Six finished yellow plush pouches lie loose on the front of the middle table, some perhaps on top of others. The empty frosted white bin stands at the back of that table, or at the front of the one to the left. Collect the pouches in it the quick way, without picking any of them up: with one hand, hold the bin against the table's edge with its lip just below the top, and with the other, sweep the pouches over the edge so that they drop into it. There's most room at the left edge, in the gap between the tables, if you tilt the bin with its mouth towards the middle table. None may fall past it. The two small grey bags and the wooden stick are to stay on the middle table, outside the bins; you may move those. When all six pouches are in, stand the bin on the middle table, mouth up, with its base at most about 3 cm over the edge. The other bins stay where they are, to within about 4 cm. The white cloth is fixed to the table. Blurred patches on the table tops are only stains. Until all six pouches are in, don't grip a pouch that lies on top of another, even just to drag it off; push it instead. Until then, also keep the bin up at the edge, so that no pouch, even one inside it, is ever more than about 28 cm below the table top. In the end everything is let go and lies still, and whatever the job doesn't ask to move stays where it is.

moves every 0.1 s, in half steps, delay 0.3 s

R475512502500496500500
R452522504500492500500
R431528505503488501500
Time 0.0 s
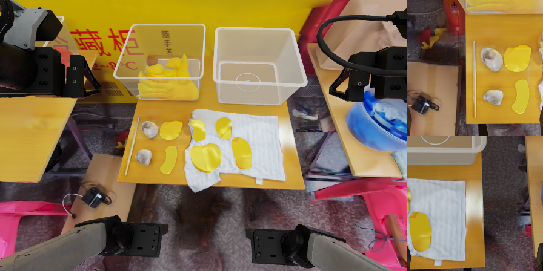C563 R567565305497589546600503499098 L429564310502591542600499498098

R425524503507490500500
R423522501507492500500
R426524502506494501495
R427526503506496501495
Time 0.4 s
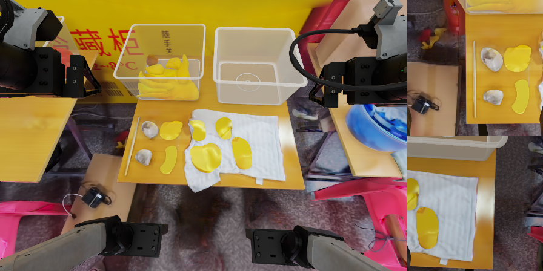C563 R560570306494590544600504506098 L429564310502591542600499498098

R430526504506496501500
R429526502506494501500
R430524504507494500500
R427524503507494500500
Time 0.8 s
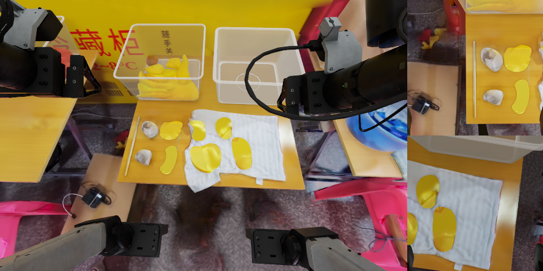C563 R545577307489589544599504516094 L429564310502591542600499498098

R428526505506494501495
R430528507506496501495
R429534509503496501500
R428538508503494501500
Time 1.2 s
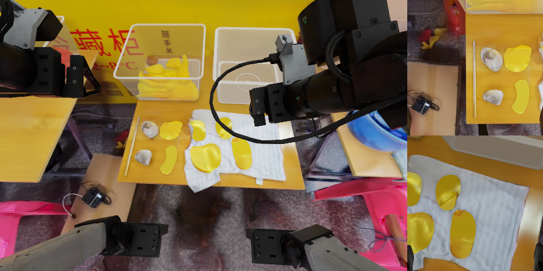C563 R531582308485588545597503524093 L429564310502591542600499498098

R426538509503494501500
R427536506502492499500
R425536507502492499500
R426538509502492499500
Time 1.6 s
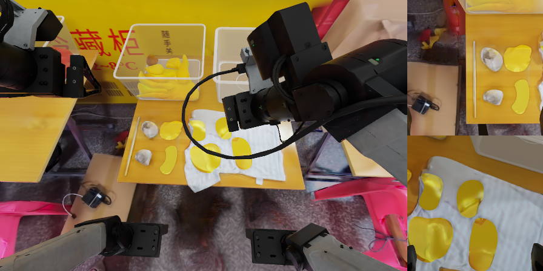C563 R518588309482587546595504531089 L429564310502591542600499498098

R426538509503492501500
R425538507503492501494
R424538505502490499494
R424538505502490499500
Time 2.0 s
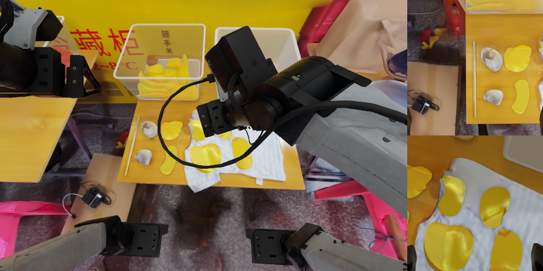C563 R505594310478587545592503538089 L429564310502591542600499498098

R422536509503490501500
R419528512504490502500
R417524513506490501500
R412516516508490504495
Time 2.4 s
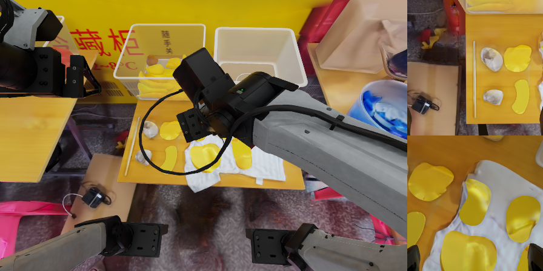C563 R492602311475587542589503545084 L429564310502591542600499498098

R407508519509490506495
R410508520509488506500
R407510519509488506500
R413508518509488506500
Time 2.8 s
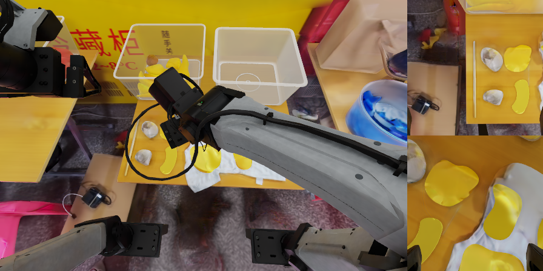C563 R480611311474588540585502552080 L429564310502591542600499498098

R421504515507490507500
R431498515506490506500
R448488513506492506500
R452488511509492506500
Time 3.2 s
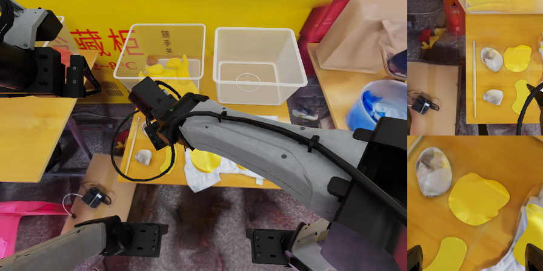C563 R468617312471588538582502557079 L429564310502591542600499498098

R452486511509492506500
R451488509506492506500
R456490510506492506500
R461488510506494506500
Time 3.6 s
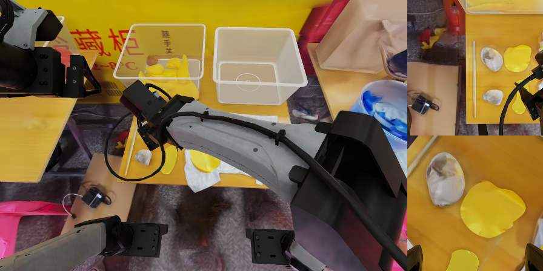C563 R463619313470587538580502559079 L429564310502591542600499498098

R462486509506494506500
R460484508506494506500
R460484508506492506500
R461486507506492506500
